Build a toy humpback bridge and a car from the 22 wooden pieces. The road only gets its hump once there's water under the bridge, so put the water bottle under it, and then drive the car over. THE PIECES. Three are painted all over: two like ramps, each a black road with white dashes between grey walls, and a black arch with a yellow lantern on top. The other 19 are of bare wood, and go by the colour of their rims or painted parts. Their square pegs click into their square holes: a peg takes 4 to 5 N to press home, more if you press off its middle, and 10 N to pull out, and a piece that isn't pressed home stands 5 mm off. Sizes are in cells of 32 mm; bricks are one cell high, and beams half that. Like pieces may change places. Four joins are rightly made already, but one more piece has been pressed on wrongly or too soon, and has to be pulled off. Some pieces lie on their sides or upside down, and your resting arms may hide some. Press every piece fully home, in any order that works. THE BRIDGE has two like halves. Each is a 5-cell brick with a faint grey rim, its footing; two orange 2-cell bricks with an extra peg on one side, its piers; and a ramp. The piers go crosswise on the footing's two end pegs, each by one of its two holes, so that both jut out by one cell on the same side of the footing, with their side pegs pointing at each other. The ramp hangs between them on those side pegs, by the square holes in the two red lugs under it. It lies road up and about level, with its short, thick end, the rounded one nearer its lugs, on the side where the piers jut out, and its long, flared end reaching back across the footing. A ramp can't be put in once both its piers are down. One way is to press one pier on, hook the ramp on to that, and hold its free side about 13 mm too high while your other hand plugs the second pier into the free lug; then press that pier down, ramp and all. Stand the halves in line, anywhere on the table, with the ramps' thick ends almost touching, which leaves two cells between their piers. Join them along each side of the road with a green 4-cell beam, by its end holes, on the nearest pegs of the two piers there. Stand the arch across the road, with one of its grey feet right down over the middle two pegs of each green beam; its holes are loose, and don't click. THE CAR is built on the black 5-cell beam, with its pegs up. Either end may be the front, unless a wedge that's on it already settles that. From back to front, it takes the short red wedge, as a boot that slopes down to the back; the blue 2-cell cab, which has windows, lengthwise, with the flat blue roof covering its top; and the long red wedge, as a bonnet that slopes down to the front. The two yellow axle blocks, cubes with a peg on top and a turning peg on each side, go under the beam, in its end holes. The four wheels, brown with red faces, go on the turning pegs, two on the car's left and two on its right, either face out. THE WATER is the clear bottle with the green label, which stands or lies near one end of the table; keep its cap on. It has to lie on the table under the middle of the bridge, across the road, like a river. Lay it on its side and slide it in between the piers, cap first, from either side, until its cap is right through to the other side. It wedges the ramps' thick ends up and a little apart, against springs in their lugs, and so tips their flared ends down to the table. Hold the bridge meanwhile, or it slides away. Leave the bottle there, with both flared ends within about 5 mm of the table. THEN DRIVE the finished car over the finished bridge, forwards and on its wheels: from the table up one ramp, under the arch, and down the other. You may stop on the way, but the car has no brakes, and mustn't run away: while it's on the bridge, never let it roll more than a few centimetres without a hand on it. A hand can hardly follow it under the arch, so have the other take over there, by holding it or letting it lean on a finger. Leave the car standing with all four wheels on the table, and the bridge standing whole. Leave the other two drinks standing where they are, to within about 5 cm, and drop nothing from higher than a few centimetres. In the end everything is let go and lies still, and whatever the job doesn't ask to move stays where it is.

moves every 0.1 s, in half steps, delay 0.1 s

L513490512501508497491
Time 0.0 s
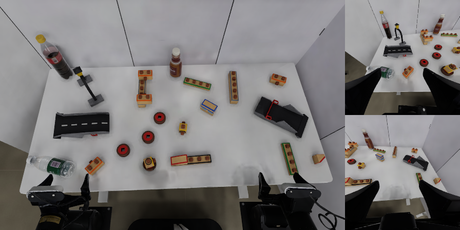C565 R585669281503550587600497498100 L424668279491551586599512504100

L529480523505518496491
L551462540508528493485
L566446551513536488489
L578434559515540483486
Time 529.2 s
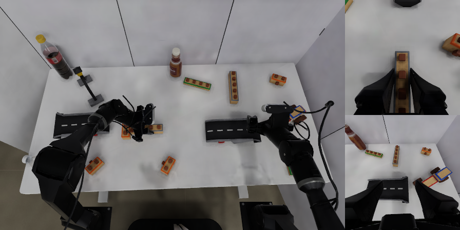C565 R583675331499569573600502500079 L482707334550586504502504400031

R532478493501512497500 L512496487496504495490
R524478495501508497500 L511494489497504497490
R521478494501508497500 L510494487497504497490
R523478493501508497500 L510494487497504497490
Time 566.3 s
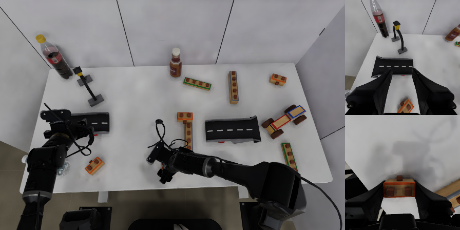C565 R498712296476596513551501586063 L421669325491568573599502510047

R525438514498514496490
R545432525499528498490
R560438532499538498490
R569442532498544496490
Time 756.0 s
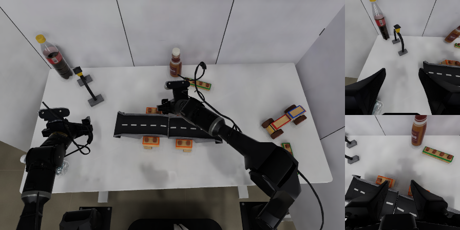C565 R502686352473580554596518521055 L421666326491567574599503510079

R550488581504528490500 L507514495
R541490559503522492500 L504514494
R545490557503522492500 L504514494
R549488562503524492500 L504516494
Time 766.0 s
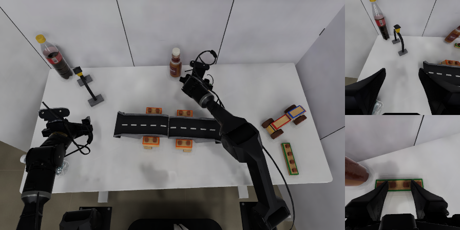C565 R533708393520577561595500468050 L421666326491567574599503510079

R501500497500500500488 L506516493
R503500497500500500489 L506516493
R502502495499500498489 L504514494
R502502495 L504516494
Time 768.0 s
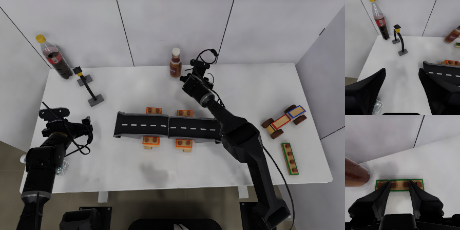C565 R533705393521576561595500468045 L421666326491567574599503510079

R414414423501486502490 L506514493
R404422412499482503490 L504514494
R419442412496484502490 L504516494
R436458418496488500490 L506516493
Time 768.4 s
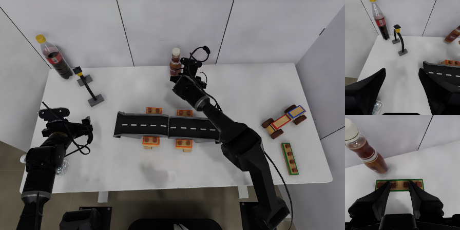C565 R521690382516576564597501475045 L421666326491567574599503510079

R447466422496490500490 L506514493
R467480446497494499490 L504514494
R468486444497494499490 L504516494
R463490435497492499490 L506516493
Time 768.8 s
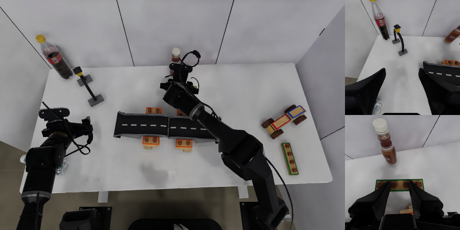C565 R512685372512576564598500481045 L421666326491567574599503510079

R459490426499492498490 L507514495
R467490445500492500490 L507516495
R473490450500494500490 L506516493
R479494454500494500490 L504514494
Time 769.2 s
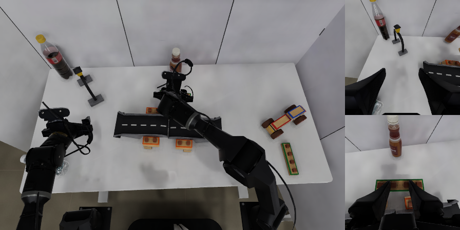C565 R506684362509577564599500486045 L421666326491567574599503510079

R482494456 L504516494
R481494458502494499490 L504514494
R485494467 L504516494
R489494474 L504516494
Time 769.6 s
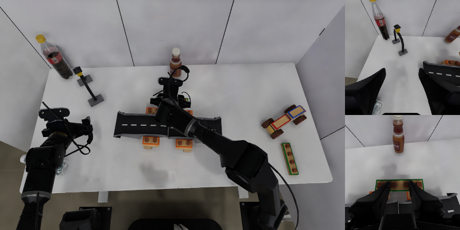C565 R503683356507577564599500489045 L421666326491567574599503510079

R491494478502496499490 L506516493
R491496478 L506514493
R491496478 L506516493
R491496478 L506516493
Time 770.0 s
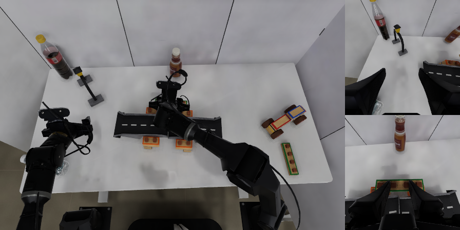C565 R502683353507576564600499490045 L421666326491567574599503510079

R491496478500496500490 L507516495
R495496483 L506516493
R497496488 L504516494
R497496493 L504516494
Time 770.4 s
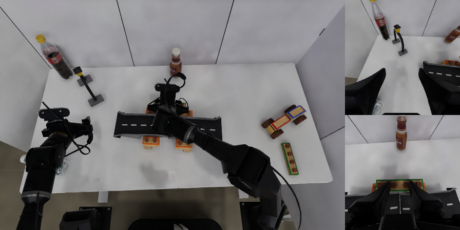C565 R501683351506576564600499491045 L421666326491567574599503510079

R498496494 L504516494
R498496494 L506514493
R498496494 L506516493
R498496494 L507516495
R498496494 L504516494
R498498494 L504514494
R498500496 L504514494
L506516493
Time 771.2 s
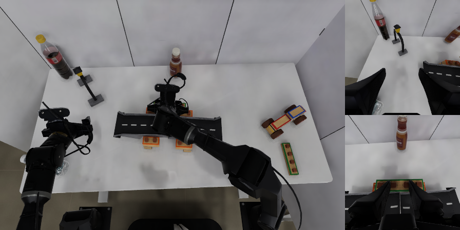C565 R501683350506576564600500492045 L421666326491567574599503510079

L506516493
L507516495
L506514493
R497506503501496502490 L504516494
R494512507501492502490 L504516494
R494510507501492502490 L504514494
R497510508 L506514493
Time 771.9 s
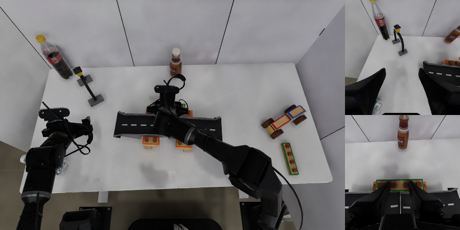C565 R500684350504576564600500494045 L421666326491567574599503510079

R500512506 L507514495
R503512507 L507516495
R503512507 L506516493
R503510507 L504516494
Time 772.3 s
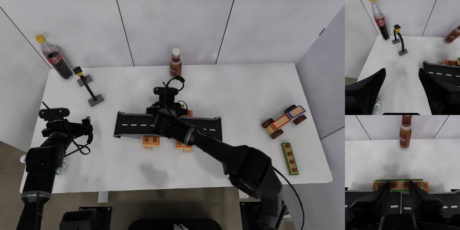C565 R499686349502577564600500497045 L421666326491567574599503510079

R503510507 L504516494
R503510507 L504514494
R503510507 L504516494
R503508507 L506516493
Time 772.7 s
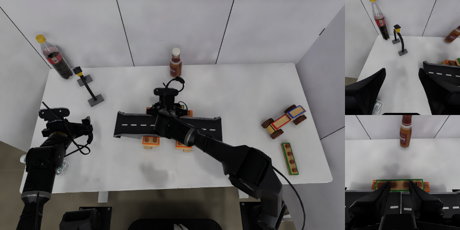C565 R499687349502576565600500497045 L421666326491567574599503510079

R503508507 L506514493
R505506507 L506516493
R505506507 L504516494
R503504507 L506516493
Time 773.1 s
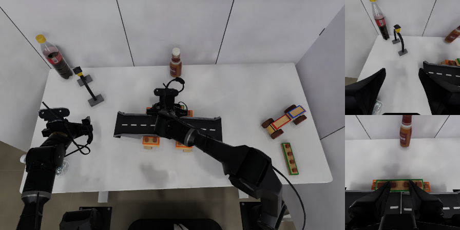C565 R499687349502576565600500497045 L421666326491567574599503510079

R503504507 L506516493
R503504507 L507516495
R503502507 L504514494
R503502507 L504516494
R503504507 L504516494
R503504507 L506516493
R503502507 L506514493
R503502507 L507514495
R503504507 L506516493
R503502507 L504516494
R503502507 L504516494
R503502507 L506514493
R503504507 L506516493
R503504507 L504516494
R503502507 L504516494
R502502506 L507516495
R502502506 L506516493
R502504506 L510524492
R502502506 L511530489
R502502506 L513534488
R502504506 L511528489
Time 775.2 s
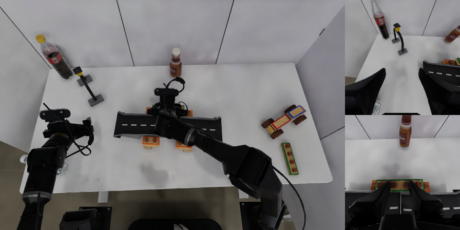C565 R499688350502576565600500497045 L421668325491567574599502510079

R502504506 L508520493
R502504506 L506516493
R502504506 L504510494
R502502506 L503506497
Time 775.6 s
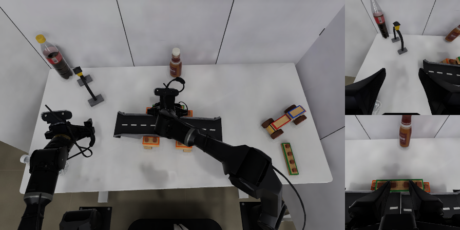C565 R499688350502576565600500497045 L421669325491567574599502510079

R502502504 L501504497
R502504504 L501500497
R502504504 L501500497
R502504504 L501502497494500496500
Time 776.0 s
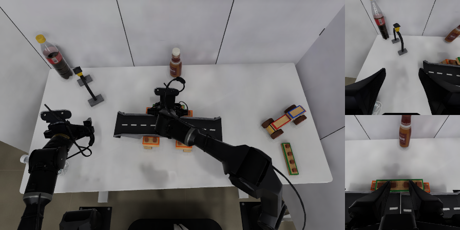C565 R500688350502576565600500496045 L421668326491566575599503510079

R502504504 L503508497492500497500
R501502502 L504512494492500497500
R501502502 L504516494492500497500
L504518494492500497500
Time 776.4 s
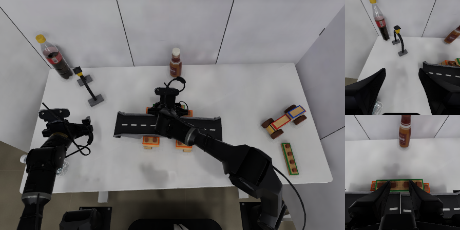C565 R500687350502576565600501496045 L421666326490566575599503510079

L504516494492500497500
L504516494492500497500
L505516496492500497500
L505518496492500497500
L504518494494500496500
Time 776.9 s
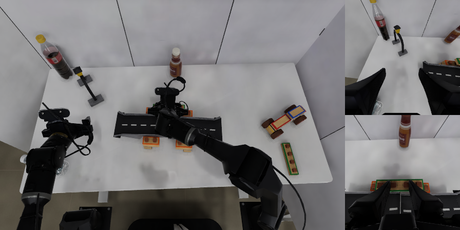C565 R500688350502576565600500496045 L421666326490566575599503510079

L502518495494500496500
L502518495492500497500
L505518496492500497500
L505518496494500496500
R500500500500506500490 L505518496494500496500
R502498499500508500490 L505518496494500496500
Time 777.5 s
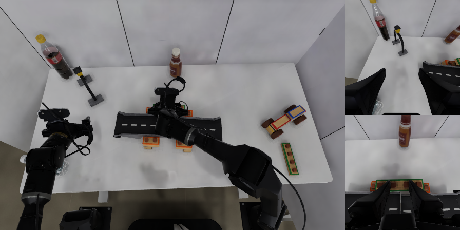C565 R500688350502576565600500496045 L421666326490566575599503510079

R504498498501510497490 L505518496494500496500
R505496496501512497490 L505518496494500496500
R503496497501508497490 L505518496494500496500
R498498494 L505518496494500496500
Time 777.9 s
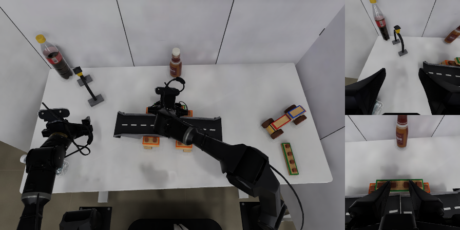C565 R501688351506576565600500491045 L421666326490566575599503510079

R498498494 L505518496494500496500
R498496494 L505516496494500496500
R498496494 L504516494495500498500
R498496494 L502512495
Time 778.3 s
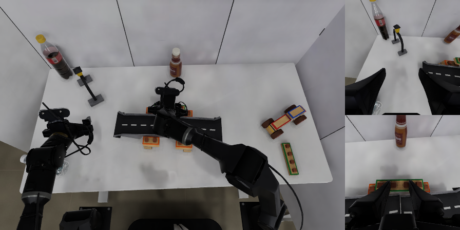C565 R501689351507576565599500490045 L421667326491566574599502510079

R498496494 L500512496
R498496494 L500510496
R498496494 L500508496
R498496494 L500508496
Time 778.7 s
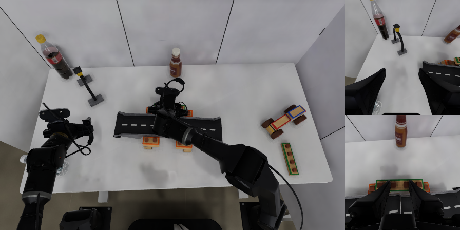C565 R501689351507576565600500490045 L421667326491567574599502510079

R498496496 L500508496
L500508496
L500508496
L500508496
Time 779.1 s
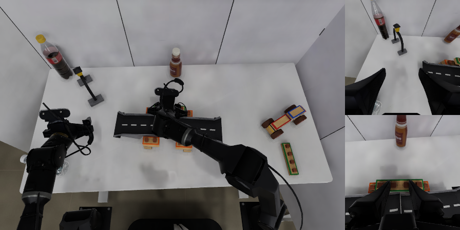C565 R500688350507576565599499490045 L421667326491567574599502510079

L500508496
L500508496
L500508496
L500508496
L498508496
L498508496
L500508496
L501508497
L501508497
R499500498 L500508496
R500500494 L500508496
R500500494 L500508496
R502500495 L500508496
R503502497 L500508496
R503502497 L500508496
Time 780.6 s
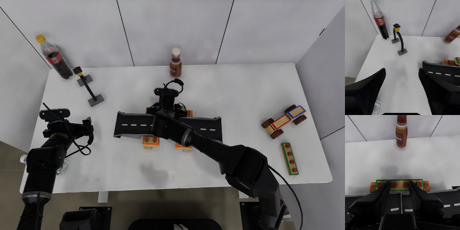C565 R500688350507576565599500490045 L421667326491567574599502510079

R503504497 L498506496
R503504497 L499504498
R503504497
R503504497
R503504497
R503504497
R504504498
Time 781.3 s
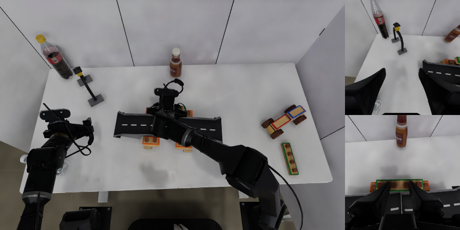C565 R500688350507576565599500490045 L421668325491567573599502510079

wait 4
R498500501
R498502501
R498504501
R498506501
R498508501
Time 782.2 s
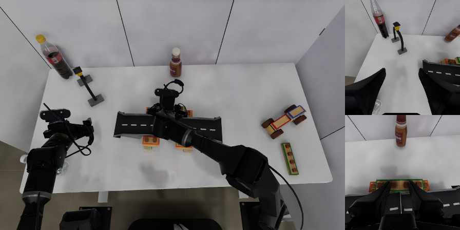C565 R500688349507576565599500490045 L421668325491568573599502510079

R497510499
R497510499
R498510501
R498512501
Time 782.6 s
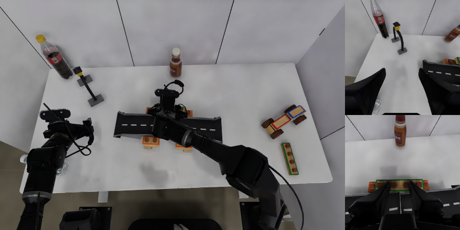C565 R501689349508576565599499489045 L421668325491568573599502510079

R498514501
R497514499
R497514499
R497512499
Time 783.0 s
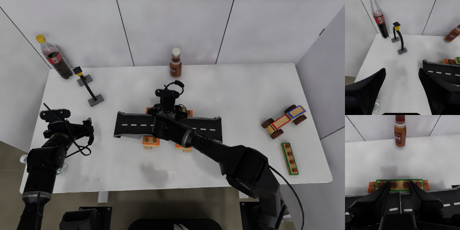C565 R501689349508575565599500489045 L421668325491568573599502510079

R498512501
R497512499
R498512501
R498512501
R497514499
R497512499
R498512501
R498512501
R497514499
R497514499
R497508499497496499490
R496504500496494500490
R496504500496494502490
R494504500
R493506499
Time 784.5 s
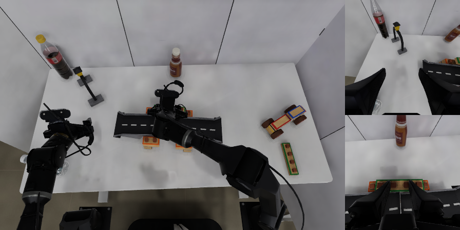C565 R500689349507575565600499490045 L421668325491568573599502510079

R496508500
R497508499496500502490
R499510498
R501512497
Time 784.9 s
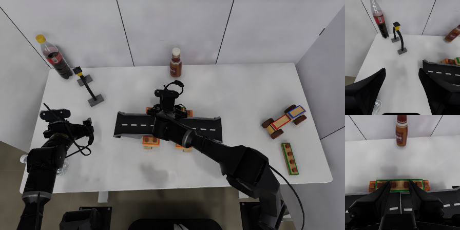C565 R500689349506576565600500491045 L421668325491568573599502510079

R501514497496502500490
R501514497
R501514497
R500514500
R500514500
R499514498
R497514499
R499514498
R500514500
R499514498
R499514498
R497514499
R500514500
R500514500
R498510501
R499506503498500501490
R499504503
R498506505
R498506505
R498508505
R500510504
R499510503
R501514502496500500490
R503516501
R503514501
R503514501
R503514501
R503514501
R503514501
R503514501
R503514501
R500514500
R500512500
R500512500
R500512500
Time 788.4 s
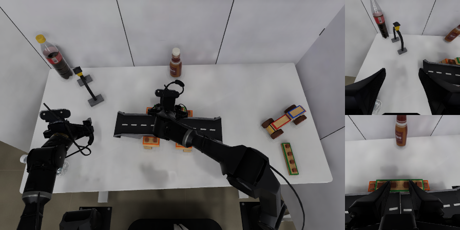C565 R501689349506576565600499491045 L421668325491568573599502510079

R500512500
R500512500
R500512500
R500510500
R500510500
R501508497
R501508497
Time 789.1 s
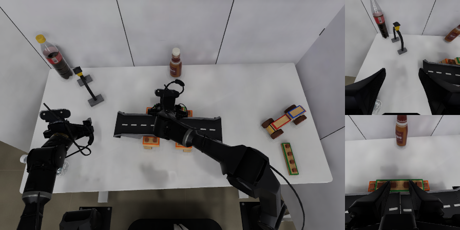C565 R500689349506576565600500491045 L421668325491568573599502510079

R501510497
R502510499
R502510499
R501510497
R499508498
R499506498
R497506499
R497506499
R496506500
R495506498
R495508498
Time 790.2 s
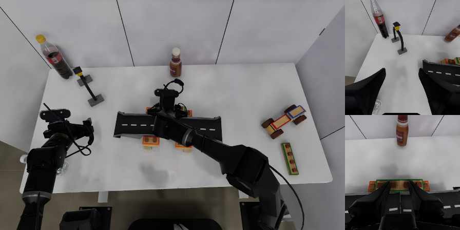C565 R500689350506576565600499492045 L421668325491568573599502510079

R495510498
R497512497
R497512497
R498512496
R498512496
R498514496
R498512496
R498512496
R499512498
R498514496
R498512496
R498512496
R499512498
R499514498
R498512496
R498512496
R498512496
R498510496498504501490
R500510496
R500510496500506500490
R498510496500506500490
R498512496498508501490
R498514496
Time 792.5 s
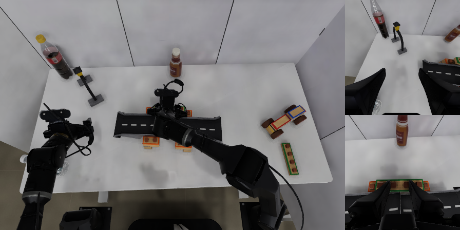C565 R500689350506576565600499491045 L421668325491568573599502510079

R498516494498504501490
R498516494
R498518496
R500518496
R500518496
R500518496
R500518496
R500516496
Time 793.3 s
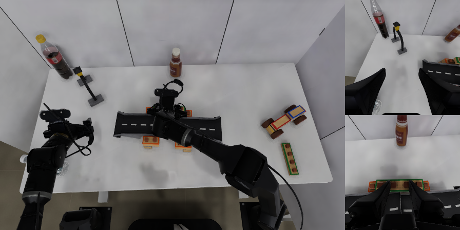C565 R500689350507576565600499490045 L421668325491568573599502510079

R500516496
R500516496
R500516496
R500516496
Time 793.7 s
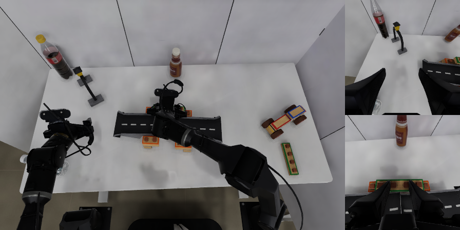C565 R500689350507576565599500490045 L421668325491568573599502510079

R500516496
R500516496
R500516496
R500516496
R502518495497502497490
R505518496496502495490
R505520496496502495490
R505522496496500495490
R504524494494500496490
R504526494494500496490
R506528493493500494490
R506530493493502494490
R507528495493502494490
R506528493493500494490
R506528493493500494490
R504528494493500494490
R504528494493500494490
R504528494493500494490
R504528494493500494490
R504528494493500494490
R506528493493500494490
R504528494493500494490
R504528494493500494490
R504528494493500494490
R504528494493500494490
R504528494493500494490
R504528494493500494490
R502522495496500495490
R502514495497502497490
R500512496
R498510496497502499490
R498508494
R498508494
R497510493
R497512493
R497514493
R500516494
R500518494497500497490
R500520496
R501520493
R501520493
R501520493
R501520493
R501520491
R501520491
R501520493
R501520493
R501520493
R501520491
R501520491
R501520491
R501520493
R502514495
R502508499498500496490
R499506498500500494490
R497502497500500494490
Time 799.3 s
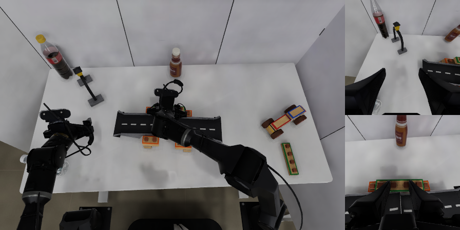C565 R500689350507576565599499490045 L421668325491568573599502510079

R496504495500502494490
R496504495
R496504495
R496506495498502496490
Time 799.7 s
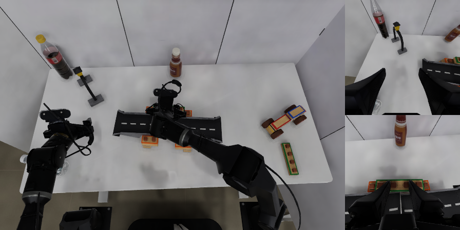C565 R500689350509576565599498488045 L421668325491568573599502510079

R496506495
R496508495
R497508497
R499510498497498499490
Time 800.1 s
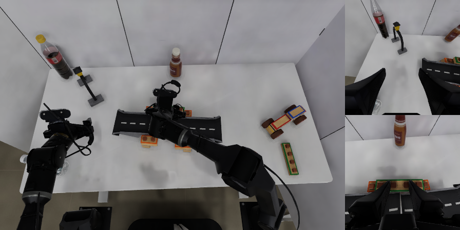C565 R500690350510576565599498487045 L421668325491568573599502510079

R499510498
R497510497
R498510496
R498510496
R498510496
R498510496
R498510496
R498508496
R498508496
R498508496
R498508496
R498508496
R498508496
R501510497
R502510499497498499490
R502512499
R502514499498496501490
R504514498
R506514498
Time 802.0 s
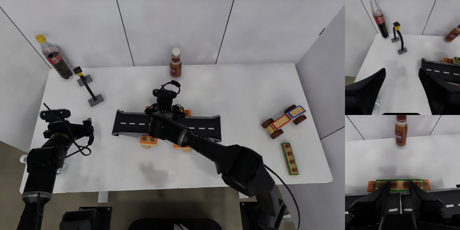C565 R499690350509576565599499488045 L421668325491568573599502510079

R510516498497498497490
R513514499
R514516498496500495490
R517516500496502495490
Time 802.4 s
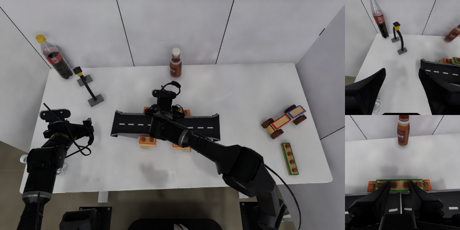C565 R498690350506576565599501490045 L421668325491568573599502510079

R517516500496502495490
R517514500496502495490
R517514500496502495490
R517514500496502495490
